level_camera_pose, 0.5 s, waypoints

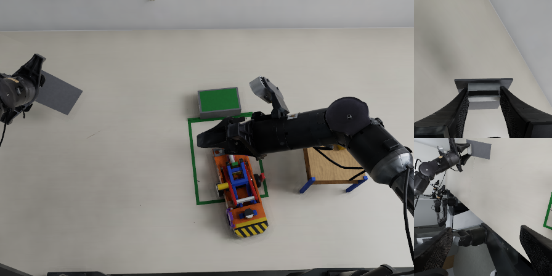R 21 576 244, -86 51 6, 51 84 20, 92. L -401 691 438, -13 78 61, 54 -47 70, 42. Camera 850, 0 91 41, 100 0 0
R505644311414551506551584520092 L400673360487578561554453570042

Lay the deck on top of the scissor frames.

R505636304408537509536592483092 L406657363484558580582463543000
